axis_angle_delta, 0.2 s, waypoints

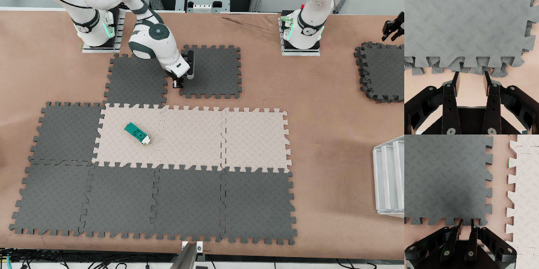R 267 -82 18, 0 12 -99, 100 0 0, 26. L 41 916 81, 7 0 -100, -3 -100 0, 42. Camera 872 45 1041, -32 -2 -95, -2 100 -1

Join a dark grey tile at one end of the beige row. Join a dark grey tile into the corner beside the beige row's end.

right rotation: -0.02 0.01 1.00 0.2; gripper: 0.0
left rotation: -0.16 0.96 0.21 0.1; gripper: 4.2
